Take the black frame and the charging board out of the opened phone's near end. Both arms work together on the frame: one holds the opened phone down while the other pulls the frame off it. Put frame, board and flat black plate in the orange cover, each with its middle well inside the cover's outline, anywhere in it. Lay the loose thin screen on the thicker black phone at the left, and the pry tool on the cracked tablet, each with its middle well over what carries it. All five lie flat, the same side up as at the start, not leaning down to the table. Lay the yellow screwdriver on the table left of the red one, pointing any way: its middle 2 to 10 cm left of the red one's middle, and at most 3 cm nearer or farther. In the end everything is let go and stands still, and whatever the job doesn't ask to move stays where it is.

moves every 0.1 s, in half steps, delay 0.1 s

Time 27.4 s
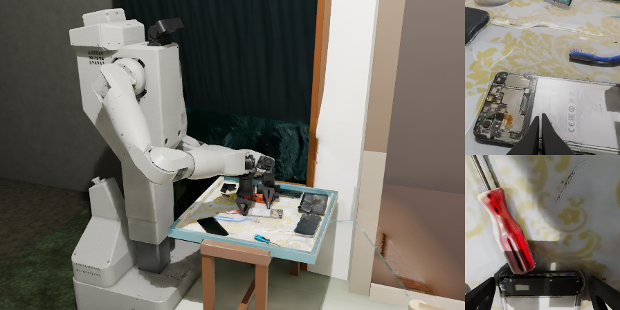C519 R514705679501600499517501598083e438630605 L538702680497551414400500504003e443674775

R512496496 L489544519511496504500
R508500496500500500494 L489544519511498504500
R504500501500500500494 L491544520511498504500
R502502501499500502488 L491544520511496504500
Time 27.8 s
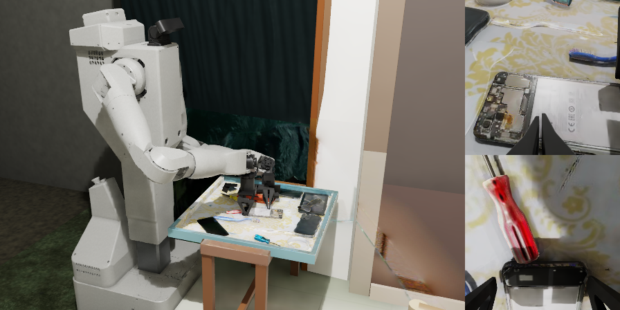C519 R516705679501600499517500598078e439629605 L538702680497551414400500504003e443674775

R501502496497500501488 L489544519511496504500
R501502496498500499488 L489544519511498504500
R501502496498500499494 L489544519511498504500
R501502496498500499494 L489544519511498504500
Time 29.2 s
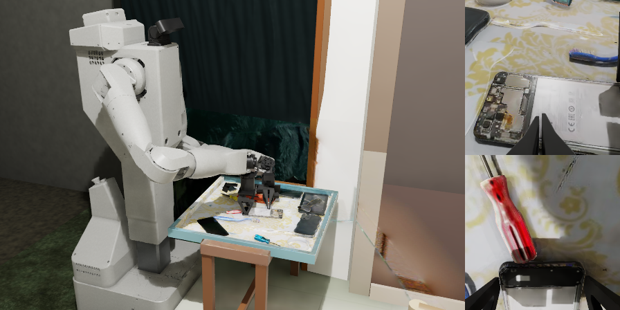C519 R516704679500600499517501599076e439629605 L538702680497551414400500503003e443674775

L489544519511498504500
R497500508 L488546521511498504500
R498500506 L489544519511498504500
R499500504 L489544519511498504500
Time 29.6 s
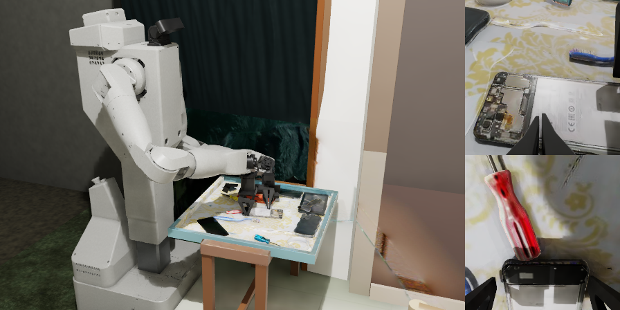C519 R516705678501600498517502599081e439629605 L538702680497551414400500503003e443674775

R499500504 L488546521511498504500
R499498504 L488544521511498504500
R499496504 L489544519511498506500
R499496502502500501494 L489546519511498506500
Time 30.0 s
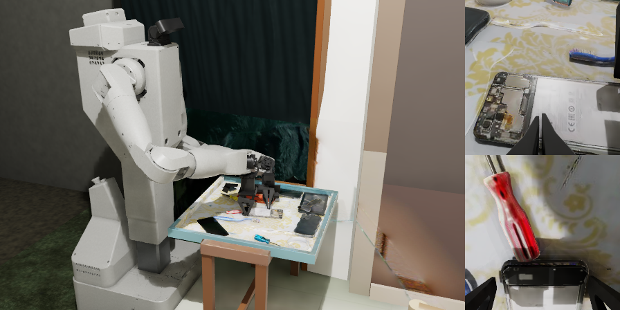C519 R516705678501600498517501599081e439629605 L538702680497551414400500503003e443674775

R500498500500500500494 L491544520511496504500
R502498501500500500488 L491544520511496504500
R500498500498500499488 L488544521511498504500
R501498498498500499494 L489544519511498504500
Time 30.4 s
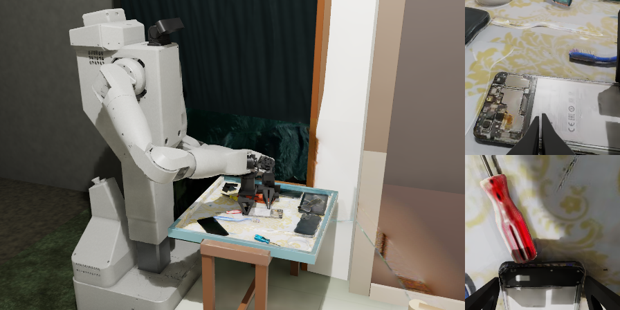C519 R516705679500600499517501598075e439629605 L538702680497551414400499503003e443674775

R501498496498500499494 L489544519511498504500
R501498498500500500494 L488544521511498504500
R501498498500500500504 L488544521511498504500
L490544522511498504500
L491544520511498504500
L491544520511498504500
L490546522511496504500
L491544520511496504500
L489544519511498504500
R502498501500500500514 L488546521511498504500
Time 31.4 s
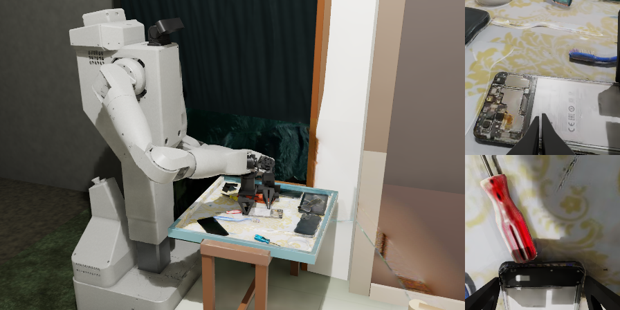C519 R516705679500600499517501598075e439629605 L538702680497551414400499503003e443674775

R500500500500500500506 L488546521511498504500
L490544522511498504500
R498502506 L489544519511498504500
R496504505 L489544519511498504500
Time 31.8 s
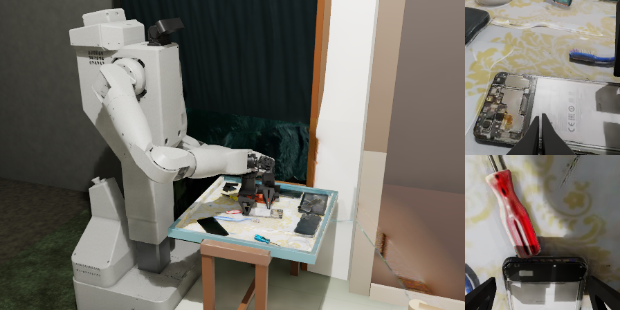C519 R517704678500600498517502598081e440629605 L538702680497551414400499503003e443674775

R497502503 L488544521511498504500
L488546521511498504500
R499500502 L489544519511498504500
R499498502 L489544519511498504500
R499498502500500500494 L490544522511498504500
R500498500500500500494 L489544519511498504500
R501500498500500500488 L490544522511496504500
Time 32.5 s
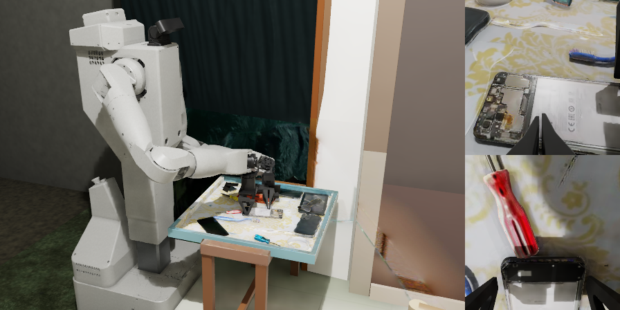C519 R517704678500600499517501598077e440629605 L538702680497551414400499503003e443674775

R500500500500500500488 L488544521511498504500
R498500499500500500488 L489546519511498504500
R499498497498500499488 L488546521511498504500
R501498498498500499492 L489544519511498504500
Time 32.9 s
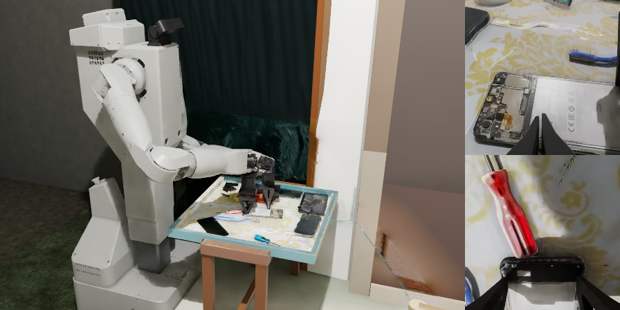C519 R517704679501600499517501598058e439629605 L538702680497551414400499503003e443674775

R501498498 L489544519511498504500
L488544521511498504500
L488544521511498504500
L489544519511498504500
L491544520511498504500
L489544519511498504500
L488544521511498504500
L490544522511498504500
L491544520511498504500
L491546520511496504500
L489544519511496504500
L488544521511498504500
R500500500500500500530 L488544521511498504500
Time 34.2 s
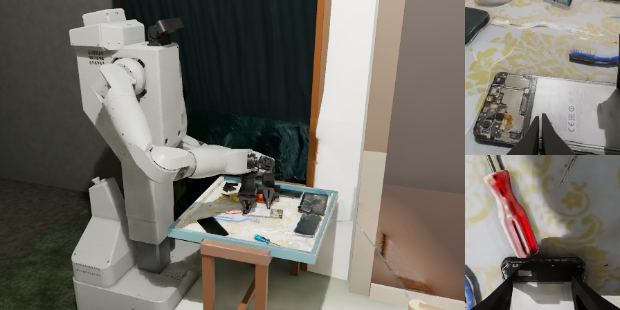C519 R517704678501600499517501598052e439629605 L538702680497551414400499503003e443674775

R499502502500500500530 L488546521511498504500
R500500500500500500519 L490544522511498504500
L489544519511498504500
L489544519511498504500
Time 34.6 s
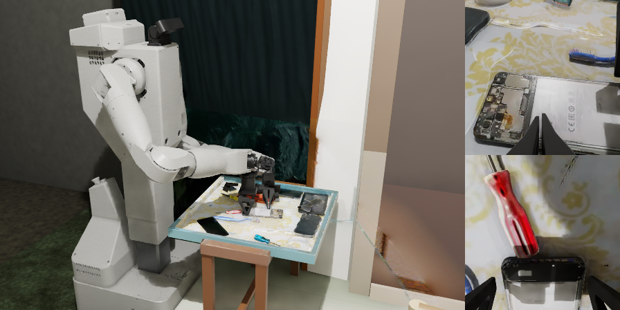C519 R517704678501600499517501598081e439629605 L538702680497551414400499503003e443674775

L491544520511498504500
L490544522511498504500
R495502502 L488544521511498504500
R488502504 L490544522511496504500
R488504504 L491546520511496504500
R489506500 L489546519511498504500
R492510499 L488544521511498504500
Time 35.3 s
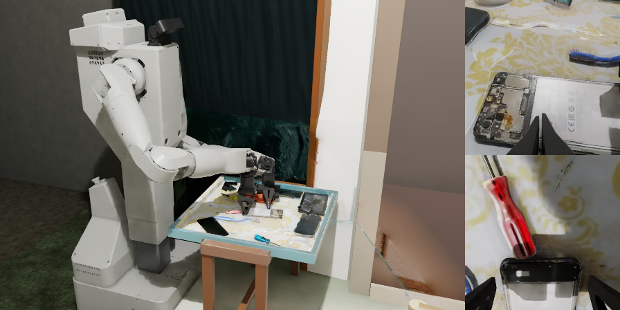C519 R516703679501600499517501598081e439629605 L538702680497551414400499503003e443674775

R494508500 L488544521511498504500
R496504501 L489544519511498504500
R496504501 L490544522511498504500
R496504501 L489544519511498504500
R497504501 L489544519511498504500
R497504501 L491544520511498504500
R497502501 L488546521511498504500
L488544521511498504500
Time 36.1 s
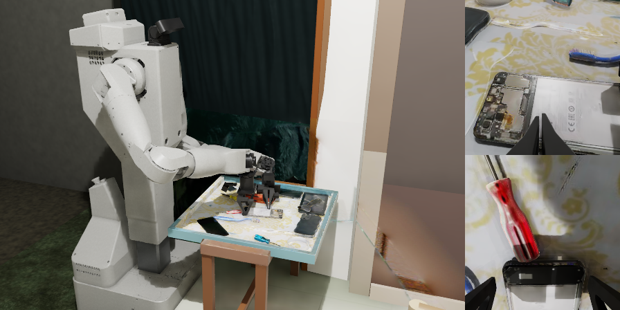C519 R515704678501600498517501598081e439629605 L538702680497551414400499503003e443674775

L489544519511498504500
L489546519511498504500
R497504501 L490544522511498504500
R497506503 L489544519511498504500
R494508504 L491544520511498504500
R494508504 L490544522511498504500
R497504503 L488544521511498504500
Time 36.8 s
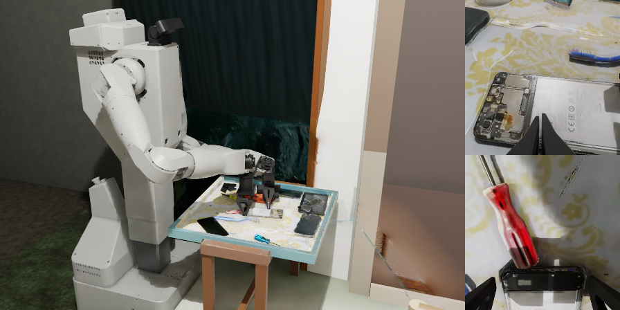C519 R515705679501600498518501598081e438629605 L538702680497551414400499503003e443674775

L489544519511496504500
L491544520511496504500
L489546519511498504500
L488544521511498504500
L490544522511498504500
L489544519511498504500
L489544519511498504500
R500494500 L488546521511498504500
R500488500 L488544521511498504500
R500490500500500500494 L489544519511498504500
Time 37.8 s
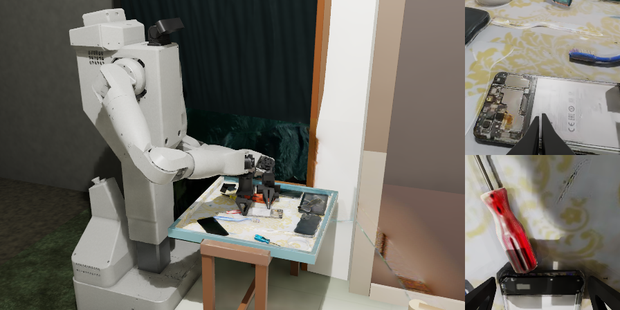C519 R514705679501600498517501598081e438630605 L538702680497551414400499503003e443674775

R501496498499500502494 L491544520511498504500
R499500496499500502488 L490544522511498504500
R499500497500500500488 L490544522511498504500
R501500498500500500488 L491544520511496504500
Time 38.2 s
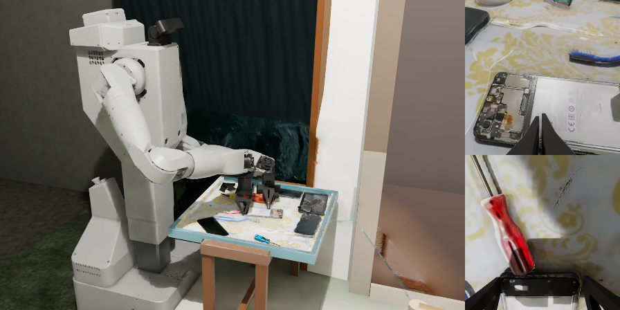C519 R513705679501600498517502599070e438630605 L538702680497551414400499503003e443674775

R500502500502500501488 L491546520511496504500
R500500500502500501494 L488546521511498504500
R500500500502500501494 L488544521511498504500
R502500501500500500494 L488544521511498504500
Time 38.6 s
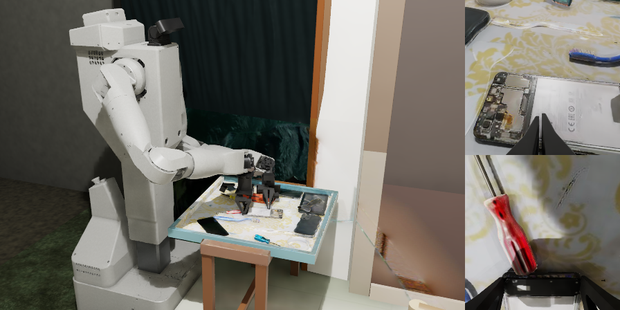C519 R513705679501600498517502599067e438629604 L538702680497551414400499503003e443674775

R499500502500500500504 L489544519511498504500
L488544521511498504500
L489544519511498504500
L488546521511498504500
L488544521511498504500
L488544521511498504500
L489544519511498504500
R500496500 L491544520511498504500
R500494500 L489544519511498504500
R500490500 L491544520511496504500
R500486500 L491544520511496504500
R500482500 L489544519511498504500
R500478500 L488546521511498504500
R500476500 L488544521511498504500
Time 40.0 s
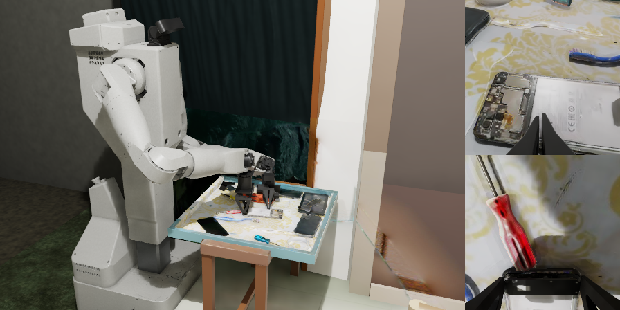C519 R513703680500600499517501599067e438629604 L538702680497551414400499503003e443674775

R500480494 L489546519511498504500
R500486494 L489544519511498504500
R502492494 L489544519511498504500
R502498494 L489544519511498504500
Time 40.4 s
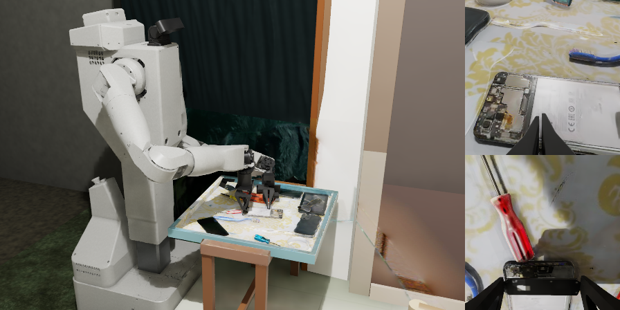C519 R513700680500600499517501599067e438628603 L538702680497551414400499503003e443674775

R502498494 L488546521511498504500
R502498494 L490546522511498504500
R501498496 L489544519511498504500
L489544519511498504500
L489544519511498504500
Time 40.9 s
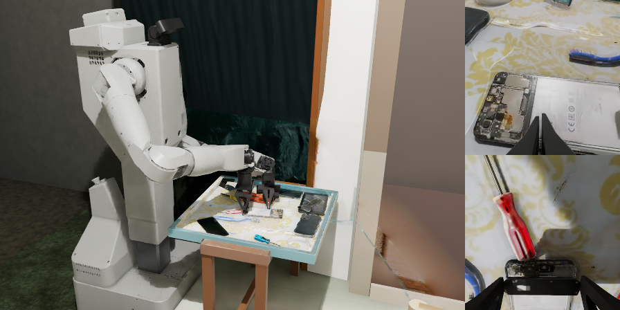C519 R513700680500600499517501599067e438628603 L538702680497551414400499503003e443674775

L489544519511498504500
R501498498 L495516513511498504500
R500496500 L501488509511498504500
R500496500 L504480506509498503500
R499494502 L511472510503496499500
R499494502 L514470515499494496500
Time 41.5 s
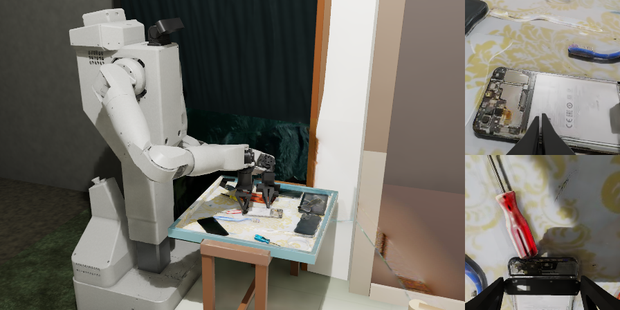C519 R513699679500600498517502599067e439627603 L537702681496556417400496502003e443674776

L518460534500488487500
L522456552500482481500
L513472547501486485500
L497494545503484484500
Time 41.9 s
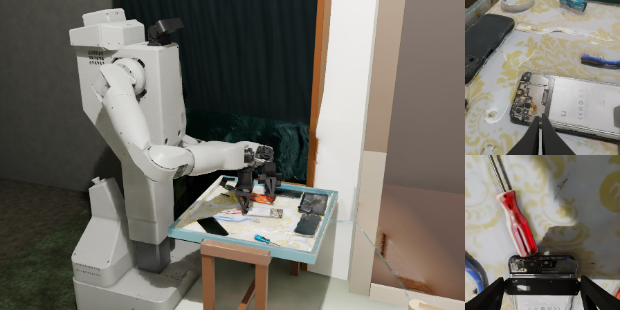C519 R513699679500600498517502599067e439627603 L542692687508554416400506495003e440674779

L493500550502478475500
R500500506500508500500 L478502558501474473500
R500500511500514500500 L468510561500476475500
R503500527502526501500 L469504563501476473500
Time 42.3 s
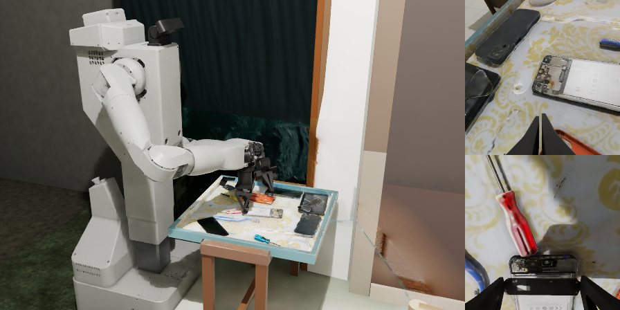C519 R514698679501600498521502598067e439628604 L543691698530553420405524480003e428675785

R504502537502536501500 L467494563501476473500
R504504554502538501500 L467484565501476473500
R500508559502536501500e525516536 L464478566500476475500
R500508542502524501500e522504522 L472488543499484485500
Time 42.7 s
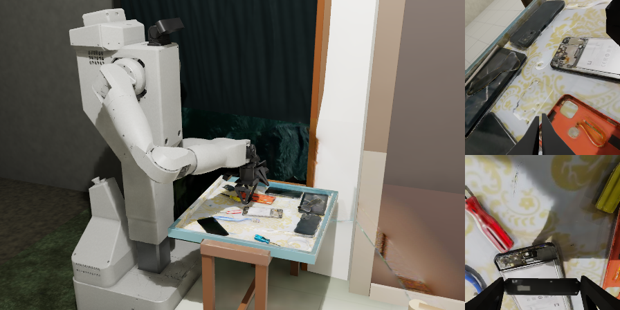C519 R515696685501600498544501590067e441630607 L539688710553545428417542465003e410674790

R504504535500522500500 L473484541501486485500
R510500537500528500500 L476468549501484479500
R511500534500526500500 L477464547501484479500
R504502542502522501500 L468476550502486484500
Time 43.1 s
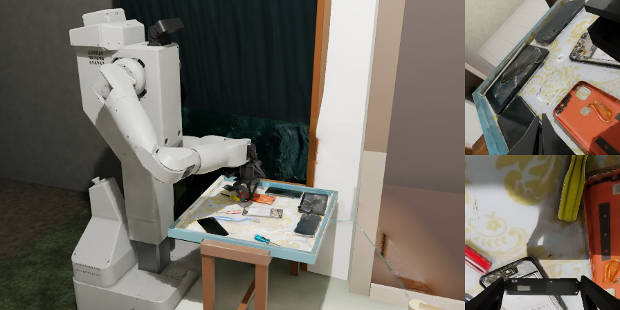C519 R516697692501600498560501580067e444632612 L535682719566536434428554456003e398672793

R500506542502526501500e521502524 L469468551500484481500
R499508540502526501500e522500522 L468462550500486481500
R504504537500524500500 L467458552500486481500
R513496536501526498500 L468454550502486482500
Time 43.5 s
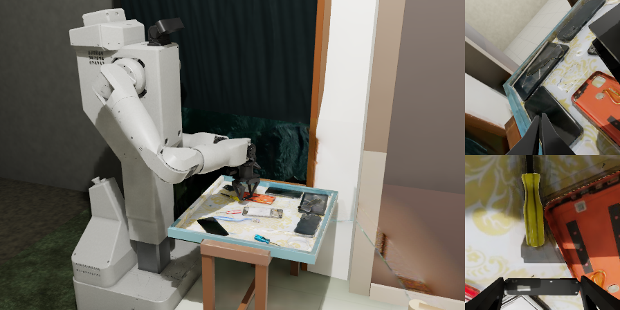C519 R515699699499600499574501568067e447633616 L530675729576527441440563451003e386668795

R511498540500526500500 L465450551500484481500
R503504529500514500500e520494515 L474472531500492489500
R503506529500516500500e521492514 L475472529501492490500e462478516
R503504529500522500500 L474458538502490484500
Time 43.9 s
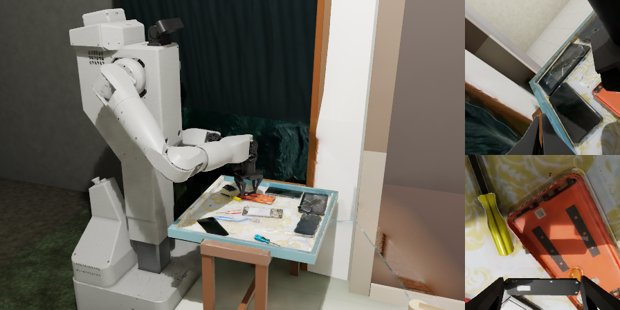C519 R517698706500600500583500556067e451634621 L525667736583518448451569446003e376663797

R512496532501528498500 L469442546501486479500
R508498526501516498500 L472470531501492490500
R503502529500514500500e517496517 L474470527501494492500
R503504527499522502500e519496519 L471452534501492485500
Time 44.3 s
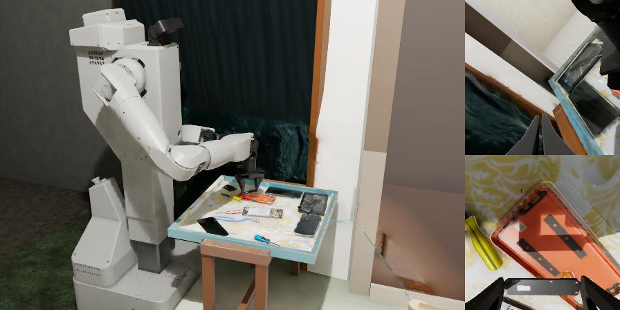C519 R518697710501600500591499542067e453634624 L521659743588510453462574445003e369658800

R506504530500526500500 L466438541503488480500
R508496524501516498500 L474468527501492490500e466472518
R503502520501516498500 L475470523501494492500e470474519
R502510513500522500500 L470450530501494485500
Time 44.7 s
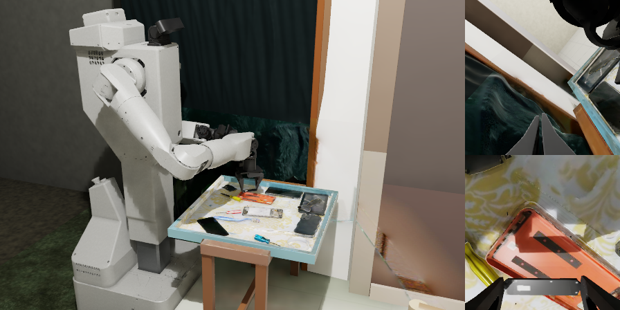C519 R519697714500600500596500529067e455635627 L516649749591501458473578444003e362654801

R504512514500526500500 L464438536500492481500
R500512513500514500500 L472464524501494490500
R499514510500508500500 L474468520501494492500
R501516504500510500500 L470450525501494485500
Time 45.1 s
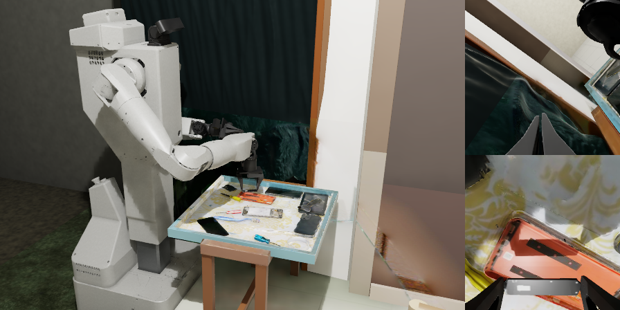C519 R519698716500600500599500515067e455636629 L512640754592492461483580443003e356649804

R503522503500512500500 L464434530500492481500
R501516503500508500500 L473462522501494490500
R501512504 L478470515502496494500
R501506504 L478464515501496492500
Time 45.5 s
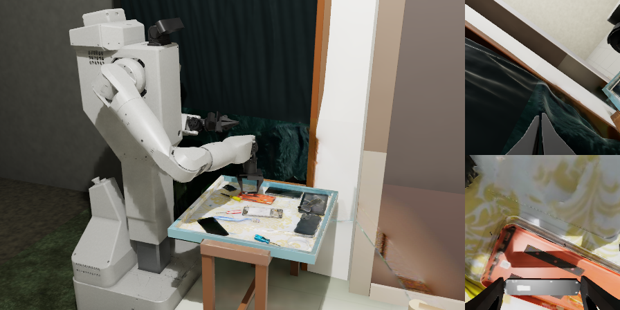C519 R519701716499600500600501510067e454638630 L506631757592484464492582443003e351644804

R503506503 L477460517501496490500
R501506503 L478468514501496492500
R501506503 L485476514500496494500
R501506503 L488480511e487484508
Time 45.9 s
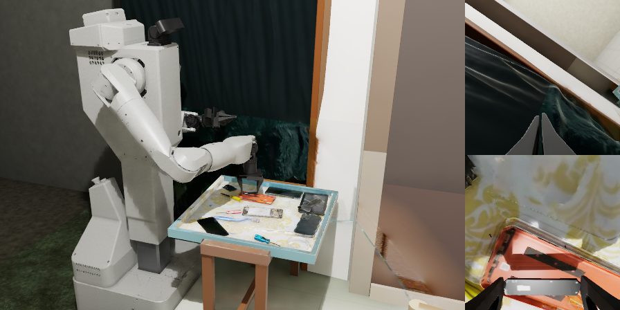C519 R519701716499600500600501509067e453639631 L503625760591478466498582443003e348640805

R501504503e491514507 L488484509499498496500e490486509
Re491514507 L489484507
R497504503 L491486507501498496500
R497504501 L491484507
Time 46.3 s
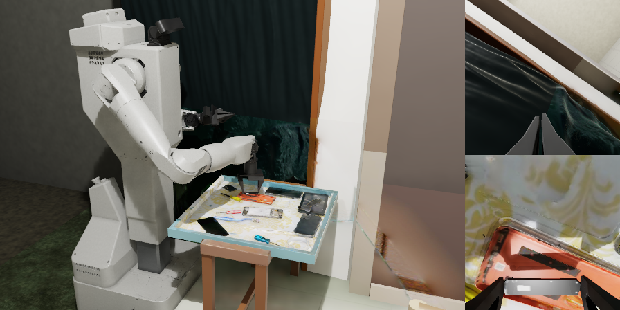C519 R520701716501600500600499508067e453640631 L501622761591476467501582443003e346638805

L489486507501498496500
L492490506
L497496503
hold
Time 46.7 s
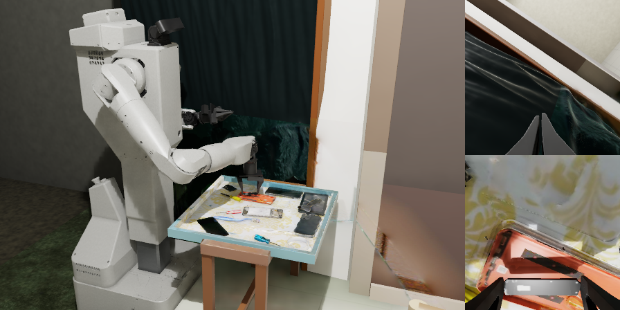C519 R519702716500600500600500509067e452640632 L500620762591475467503583444003e345637805

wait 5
R497502501
R494504504500504500500
R492510504
R492514504500504500500
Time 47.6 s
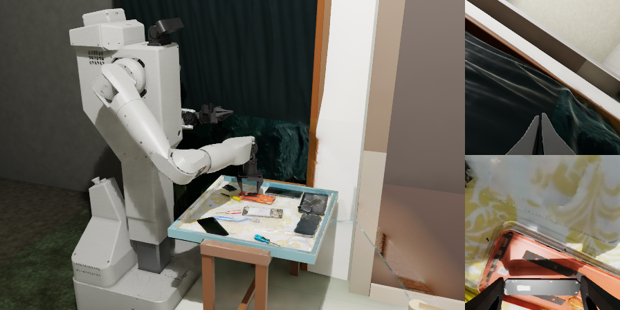C519 R519703716500600500600500508067e452641632 L500620762591474467503583444003e345637805

R497512503
R499510502
R502504501501502498514e490512505
R502502501501500498507e492510504
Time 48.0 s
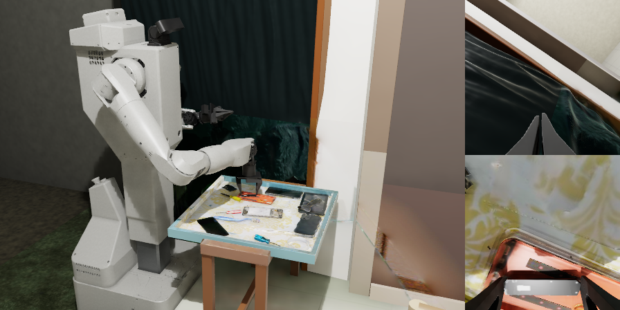C519 R518704717500600500600500507068e451642633 L500620762591474467503583444003e345637805

hold
R495502502
hold
hold
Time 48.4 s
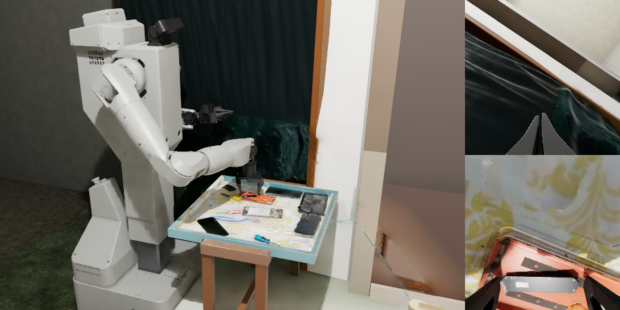C519 R519704717501600500600499506074e450643633 L500620762591474467503583444003e345637805

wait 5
R500492500
R500486500
R501472496
R499458497500498500500
R502458488500486500500
R505468474501474498500
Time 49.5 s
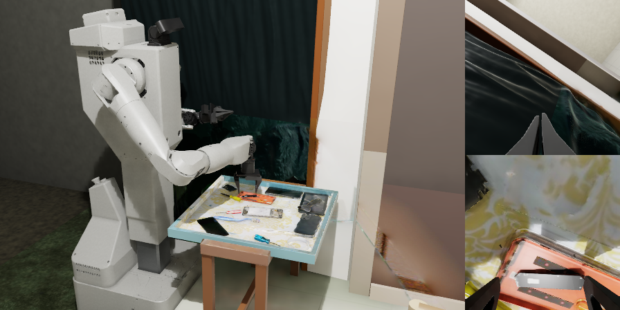C519 R517701718499600500600501509074e451642632 L500620762591474467503583444003e345637805

R504484457499466497494
R498496446498464499494
R496498444498462499488
R500496441498462499488
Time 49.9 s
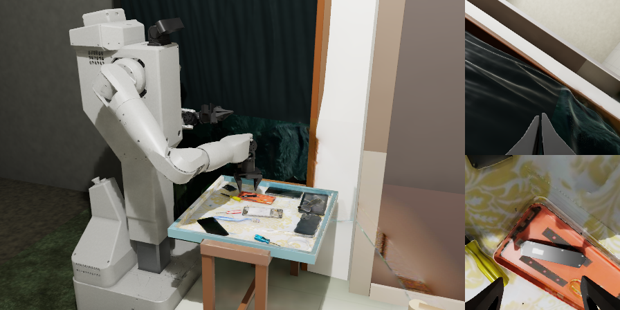C519 R517698711499600500595501532066e451637625 L500620762591474467503583444003e345637805

R500496441500460500490e496458446
R500496441500460500500e498454446
R501492437499462497500
R505490438499462497500
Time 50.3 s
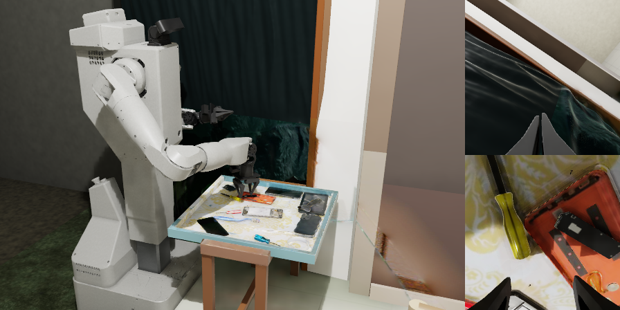C519 R515699701498600500581502558055e449631616 L500620762591474467503583444003e345637805

R500494441499462497500
R498498440499462497500
R497496442498460499500
R500496439498460499500
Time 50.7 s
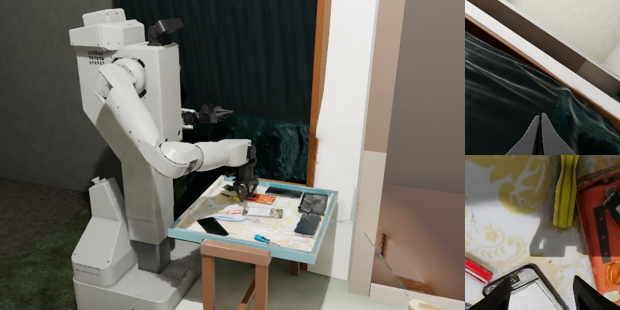C519 R514698690499600500562501578055e447626608 L500620762591474467503583444003e345637805

R505494461499478497500
R504494465499480497500
R499498466501474498500e479498482
R500496470501474498500e478502484
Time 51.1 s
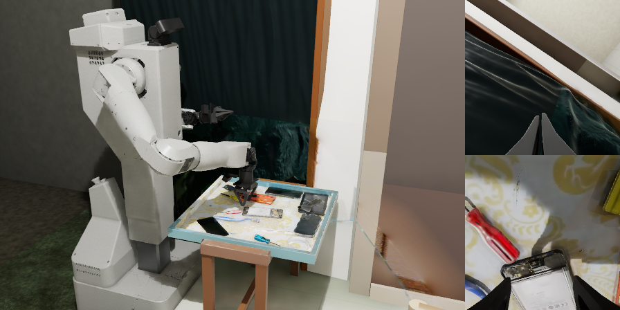C519 R514698682499600499545502589055e444622603 L500620762591474467503583444003e345637805

R501500473501474498500
R497510478500470500500
R495510485499478502500
R502506488498486499500e491512501
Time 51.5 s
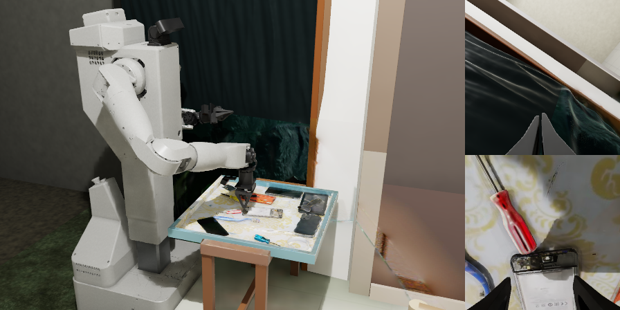C519 R513698679499600500526501596055e442621601 L500620762591474467503583444003e345637805

R505508493499488497500e490518505
R503512497501490498500
R492520499499492502500
R495516496
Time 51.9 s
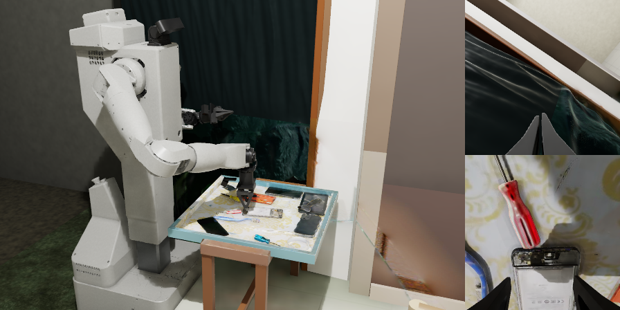C519 R514699678501600499518500598055e441622601 L500620762591474467503583444003e345637805

R503510497
R505506498
R503502499e494512504
R501500498e493510502
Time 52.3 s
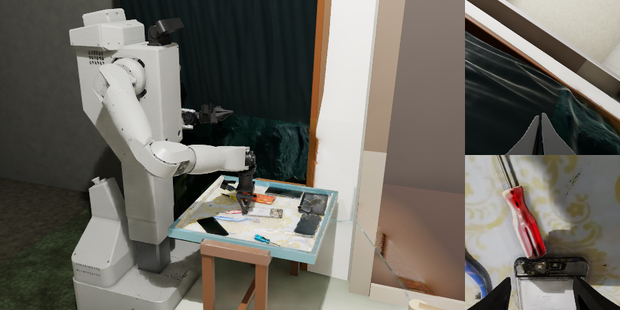C519 R514701677501600499518501598055e440623601 L500620762591474467503583444003e345637805

hold
hold
hold
hold
